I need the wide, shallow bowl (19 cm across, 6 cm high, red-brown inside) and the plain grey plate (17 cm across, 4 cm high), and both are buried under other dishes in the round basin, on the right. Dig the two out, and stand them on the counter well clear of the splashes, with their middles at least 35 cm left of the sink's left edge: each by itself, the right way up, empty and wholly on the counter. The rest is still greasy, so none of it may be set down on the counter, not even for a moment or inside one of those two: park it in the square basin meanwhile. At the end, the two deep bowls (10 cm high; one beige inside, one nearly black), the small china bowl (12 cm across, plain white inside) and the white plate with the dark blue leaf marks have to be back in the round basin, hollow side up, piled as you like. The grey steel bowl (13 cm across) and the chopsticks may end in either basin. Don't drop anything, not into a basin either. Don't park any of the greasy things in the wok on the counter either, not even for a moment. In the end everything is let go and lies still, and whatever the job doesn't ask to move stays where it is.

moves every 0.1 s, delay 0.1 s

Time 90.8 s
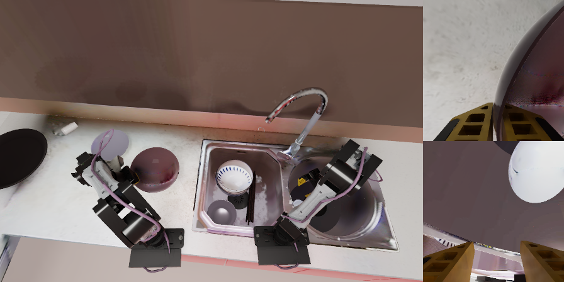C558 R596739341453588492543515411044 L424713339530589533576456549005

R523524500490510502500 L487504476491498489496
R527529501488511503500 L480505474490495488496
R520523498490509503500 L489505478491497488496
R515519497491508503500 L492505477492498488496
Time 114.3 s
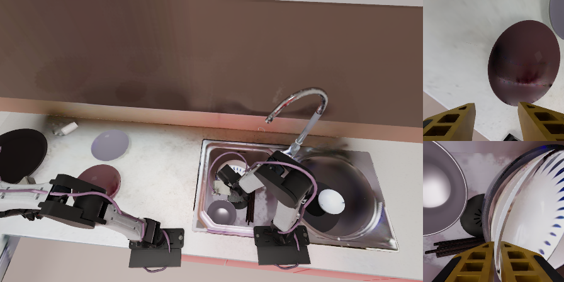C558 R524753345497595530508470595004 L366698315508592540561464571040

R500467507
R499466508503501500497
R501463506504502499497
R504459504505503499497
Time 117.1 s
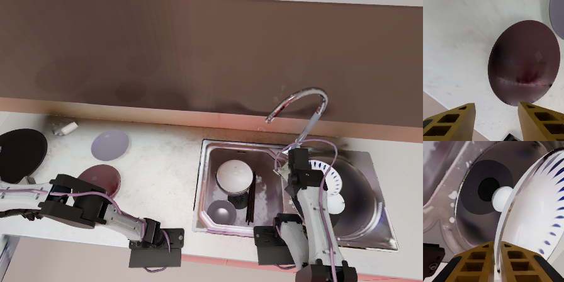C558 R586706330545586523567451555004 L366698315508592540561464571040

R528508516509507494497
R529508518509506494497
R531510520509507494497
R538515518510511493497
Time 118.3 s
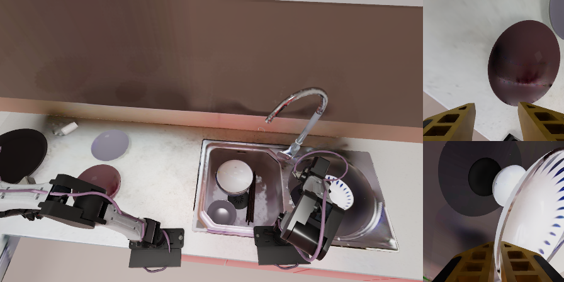C558 R607733331548588506582453533004 L366698315508592540561464571040

R536507523512508489497
R535505521511508489497
R532502519511507489497
R529499518510507489497
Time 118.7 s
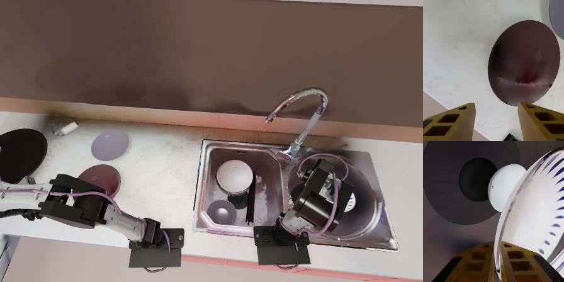C558 R613741334549587505583451527004 L366698315508592540561464571040

R527497517510507489497
R524495515509506490497
R524493513508506490497
R523492512508506490497
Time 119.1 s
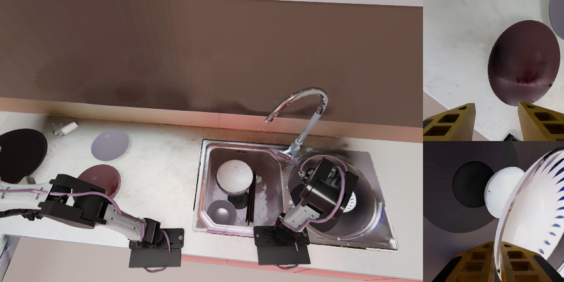C558 R616746336551586505583449523004 L366698315508592540561464571040

R522492512507506491497
R522492512507506491497
R522491512507506491497
R521488512507505491497
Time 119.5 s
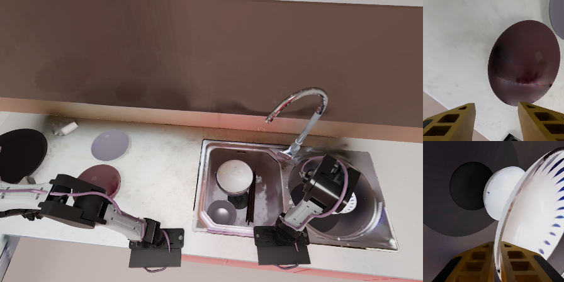C558 R617748336551586505583449521004 L366698315508592540561464571040

R521485513507504491497
R520484513507504491497
R519484513506504491497
R518485512506503491497
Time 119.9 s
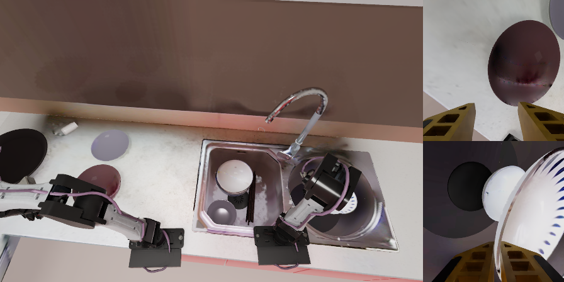C558 R618749336552585505583448520004 L366698315508592540561464571040

R517485512506503491497
R516486510505503492497
R512489506503503494497
R507493503502502496497
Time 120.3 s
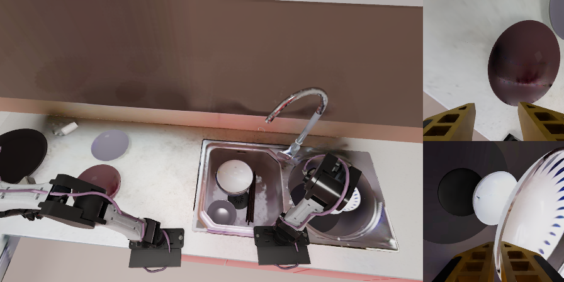C558 R621746339556583508581444516004 L366698315508592540561464571040

R503497501
R500499499
hold
hold
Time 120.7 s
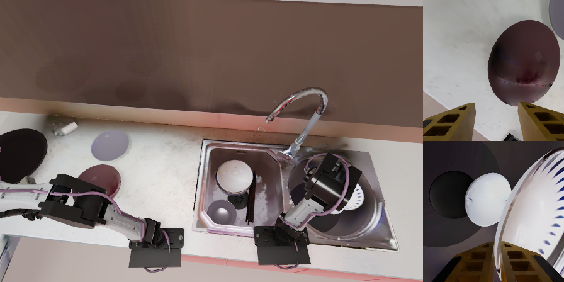C558 R623745339558581508580441514004 L366698315508592540561464571040

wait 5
R498501499
R498501499
R499501499
hold
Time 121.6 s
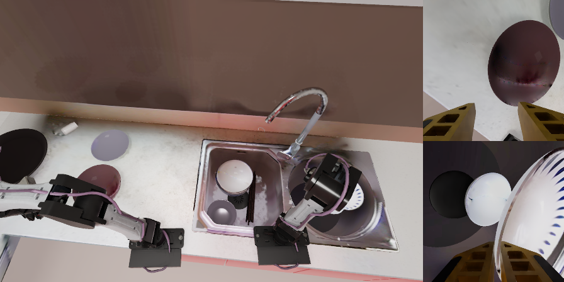C558 R623745339558581508580441514004 L366698315508592540561464571040

hold
R499513502500502501497
R499525504500505500497
R500539505500507500497
R501543506500508500497
R506531508502507498497
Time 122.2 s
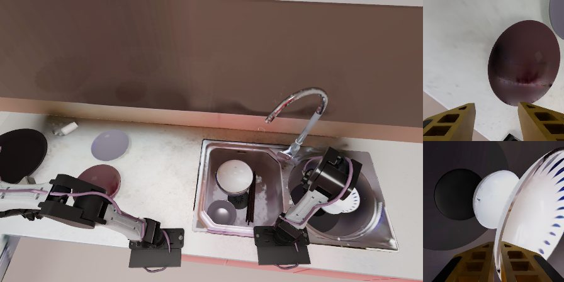C558 R621754338556583504582444513004 L366698315508592540561464571040

R511521511504506496497
R512516512505504495497
R510517509503503496497
R505516504501502497497
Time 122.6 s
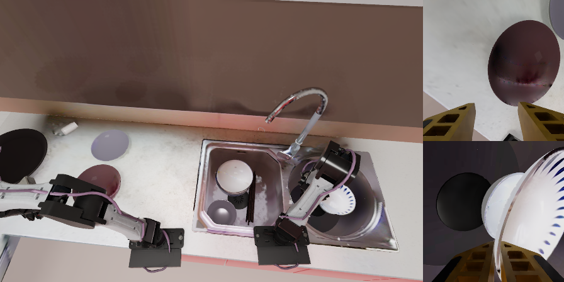C558 R623762340557582503582443508004 L366698315508592540561464571040

R503515502
R503513502
R502513501
R502512501
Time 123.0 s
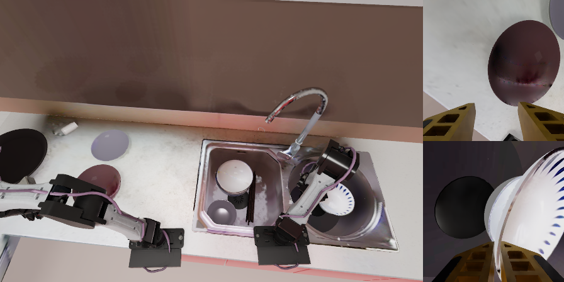C558 R623765341558581503581442506004 L366698315508592540561464571040

R501512500
R501513500
R500512500
R500510499
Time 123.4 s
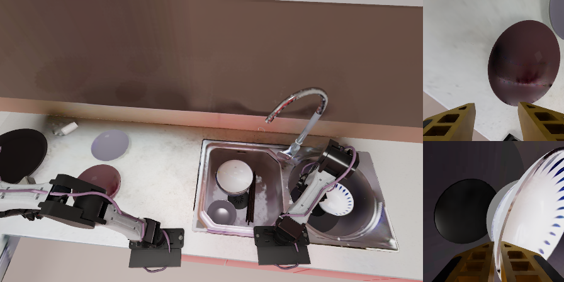C558 R624768341559581504581441506004 L366698315508592540561464571040

R499507499
R500506498
R499506498
R499506498
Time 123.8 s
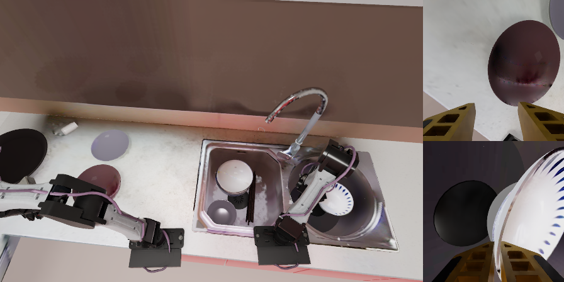C558 R624768342559581504580441505004 L366698315508592540561464571040

R499506497
R498505497
R498503498
R498502498
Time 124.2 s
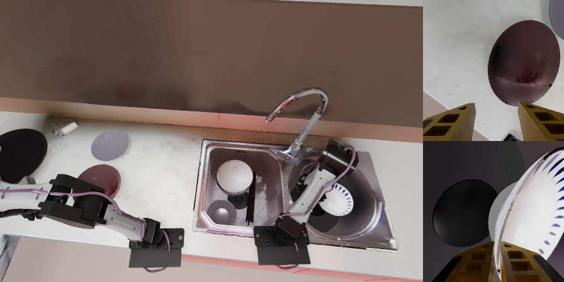C558 R624769341560580503580440506004 L366698315508592540561464571040

R499502499
R499502499
R499502499
R499501499
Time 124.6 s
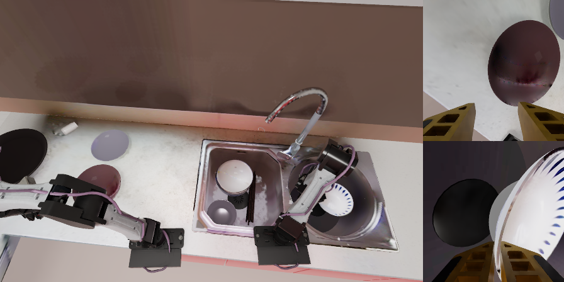C558 R624769341560580502580440506004 L366698315508592540561464571040

R498501499
R499501499
hold
R499501499
R499501499
R499501499
R499502499500500501527
R499503499500500501527
R490493499500499501519
R481483498
